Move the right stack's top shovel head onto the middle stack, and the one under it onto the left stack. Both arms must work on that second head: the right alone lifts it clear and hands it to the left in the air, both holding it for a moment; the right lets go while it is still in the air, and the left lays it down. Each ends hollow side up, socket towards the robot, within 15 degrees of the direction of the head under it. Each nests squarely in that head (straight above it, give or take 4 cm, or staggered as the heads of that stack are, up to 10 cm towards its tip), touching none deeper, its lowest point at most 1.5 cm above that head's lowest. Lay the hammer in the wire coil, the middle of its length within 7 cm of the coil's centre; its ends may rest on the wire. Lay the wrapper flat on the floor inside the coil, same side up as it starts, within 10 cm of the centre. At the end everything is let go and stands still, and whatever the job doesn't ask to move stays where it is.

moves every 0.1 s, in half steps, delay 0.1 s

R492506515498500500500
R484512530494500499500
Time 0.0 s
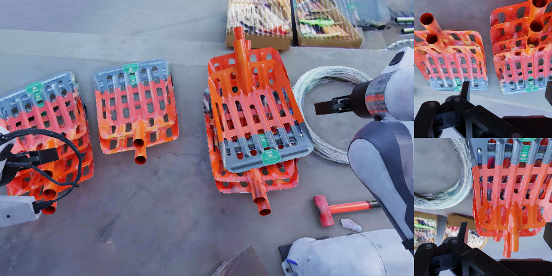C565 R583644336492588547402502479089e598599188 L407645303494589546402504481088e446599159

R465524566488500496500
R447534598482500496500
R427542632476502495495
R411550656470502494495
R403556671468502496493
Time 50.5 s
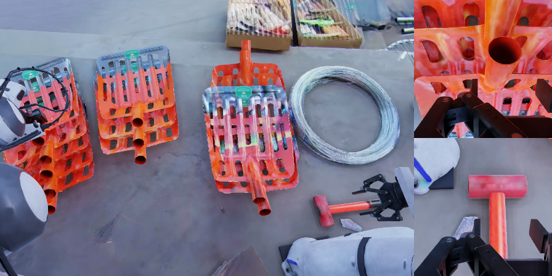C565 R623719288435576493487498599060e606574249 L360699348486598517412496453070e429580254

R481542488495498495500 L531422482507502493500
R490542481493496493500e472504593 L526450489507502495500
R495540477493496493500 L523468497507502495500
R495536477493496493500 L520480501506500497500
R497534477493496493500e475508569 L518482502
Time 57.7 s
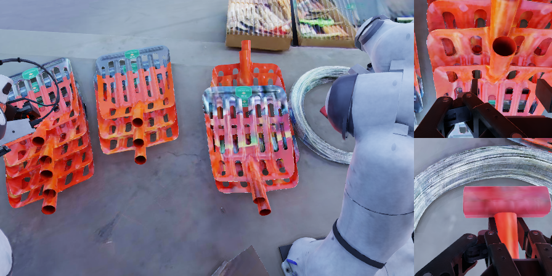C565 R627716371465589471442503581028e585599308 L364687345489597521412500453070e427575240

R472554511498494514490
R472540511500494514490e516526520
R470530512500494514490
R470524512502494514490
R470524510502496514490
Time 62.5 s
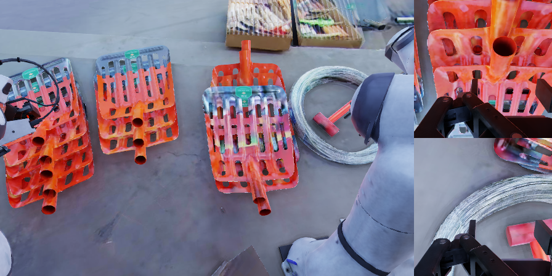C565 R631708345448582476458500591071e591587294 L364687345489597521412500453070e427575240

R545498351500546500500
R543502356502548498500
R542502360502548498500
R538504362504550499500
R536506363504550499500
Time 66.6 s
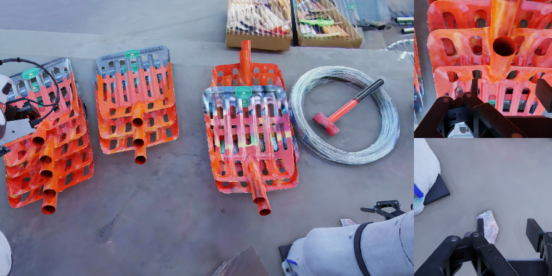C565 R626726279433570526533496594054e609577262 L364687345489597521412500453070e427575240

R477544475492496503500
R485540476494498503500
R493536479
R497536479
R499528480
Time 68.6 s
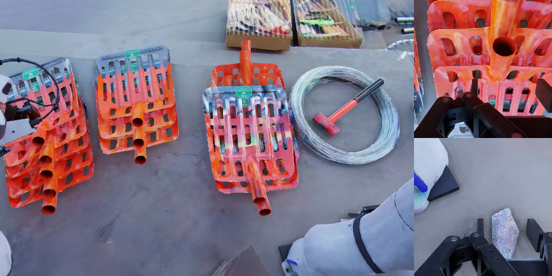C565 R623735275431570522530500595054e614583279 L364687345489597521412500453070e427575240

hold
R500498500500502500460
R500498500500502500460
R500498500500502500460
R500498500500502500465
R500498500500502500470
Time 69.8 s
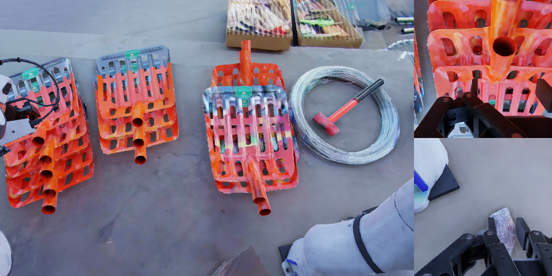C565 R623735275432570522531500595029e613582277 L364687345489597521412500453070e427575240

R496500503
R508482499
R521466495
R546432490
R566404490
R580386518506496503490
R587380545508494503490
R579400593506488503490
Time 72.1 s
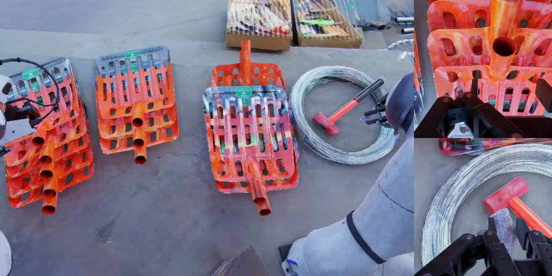C565 R646710364431572502500496600029e609598302 L364687345489597521412500453070e427575240

R505624521493492509490
R503620504493494509490
R504596499497494508490
R502576498499494506490e531552522
R500556498501494506490
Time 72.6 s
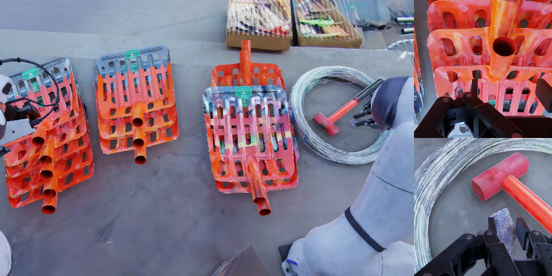C565 R647726367430572499499500600029e613609311 L364687345489597521412500453070e427575240

R493550495501494508490
R491554491499494510490
R489560489499492510490
R488558486499492510490
R488556484499492510490
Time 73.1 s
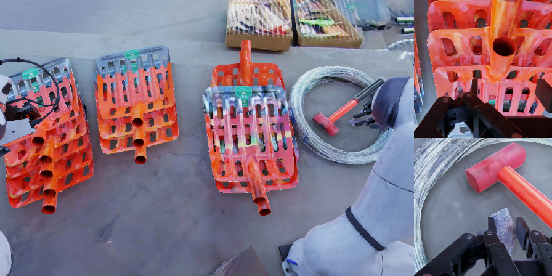C565 R648728369431573501500499600029e614610311 L364687345489597521412500453070e427575240

R486554482496492512490
R486554482496492512490
R486552482496492512520
R488552482496492512520
R488550480496492512520
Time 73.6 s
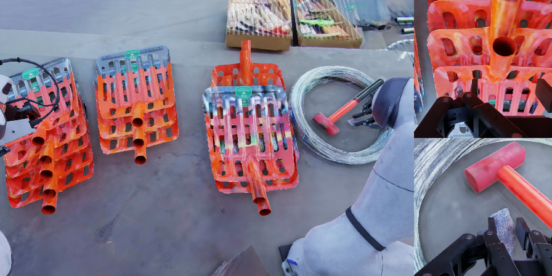C565 R647728369431572501499498600037e614611311 L364687345489597521412500453070e427575240

R490550481495494509511
R491550479493496509500
R491550477493496509500
R491550477491496509500
R491550477491496509500
R491550477491496509500
R491550477491496509500
R491550477491496509500
R491550477491496509500
R491550477491496509500
R491550477491496509500
R491550475491496509500
R491550475491496509500
R491550475491496509500
R491550475491496509500
R491550475491496509500
R491550475491496509500
R489550474491496509500
R489550474491496509500
R489548474491496509500
R491548475491498509500
R500500500500500500500
R500500500
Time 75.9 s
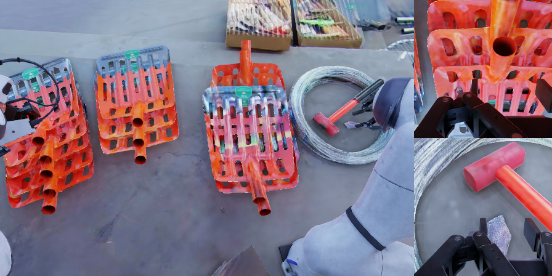C565 R648728370431572501498496600048e615611311 L364687345489597521412500453070e427575240

hold
R497504496
R499504494
R499486494
R499468494
R499432496
R499396496
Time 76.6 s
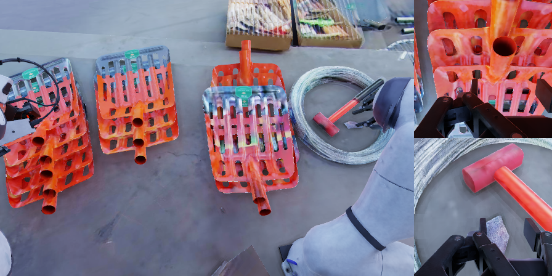C565 R647727370430571501497496600048e615610310 L364687345489597521412500453070e427575240

R502366496
R510342499499504494500
R511342495497504492500
R505352493495504489500
R499384492495504489500
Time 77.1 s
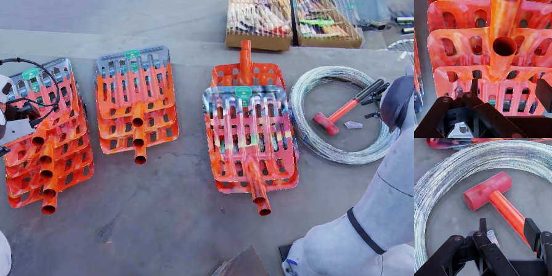C565 R648710371428569502497494600048e614605307 L364687345489597521412500453070e427575240

R495412491495504489500
R493442489495502491500
R496460487493502491500
R496470487493502491500
R498472488493504489500
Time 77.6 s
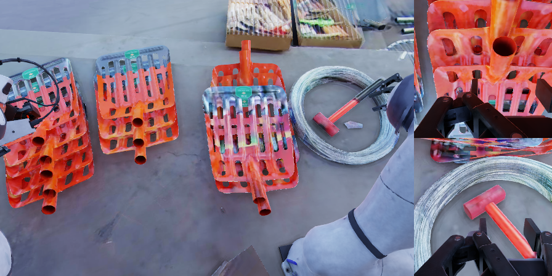C565 R648700371428569502496493600048e613600303 L364687345489597521412500453070e427575240

R499472490493504489500
R499472490493504489500
R497472494497504492500
R497476496501504494500
R497484496
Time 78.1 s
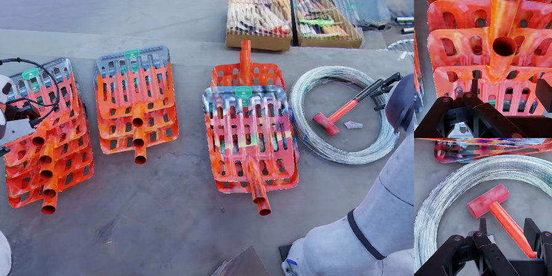C565 R648697371430572500497497600048e611599302 L364687345489597521412500453070e427575240

R497494494
R499502496
R498506498
R500506502
R501504504
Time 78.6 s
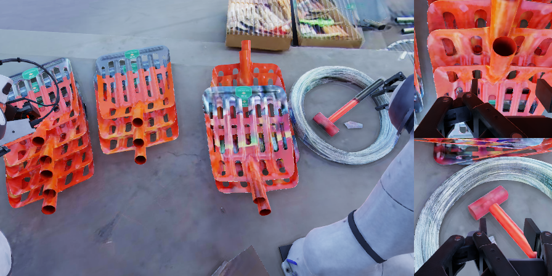C565 R647696369431572502499496600048e610596300 L364687345489597521412500453070e427575240

R501502506
R503502506
R503502506
R503502504
R503502504
R503502504
R503502504
R503502504
R503500504
R503502504
R503502504
R502502502
hold
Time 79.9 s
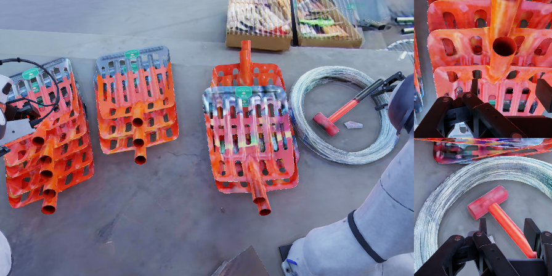C565 R647696370431573501498496600048e610596301 L364687345489597521412500453070e427575240

hold
hold
hold
hold
hold
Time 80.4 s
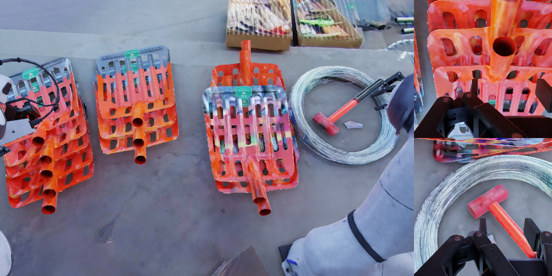C565 R647697370431573501498496600048e610597301 L364687345489597521412500453070e427575240

done
